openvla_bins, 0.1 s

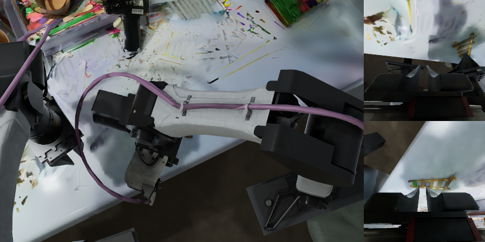R -18 11 853, 6 24 97, -94 -31 13, 18. L -197 61 769, 5 25 97, 81 -58 11, 18. Camera 853, -4 -24 -97

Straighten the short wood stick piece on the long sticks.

128 129 130 128 128 128 52 128 128 128 128 128 128 51
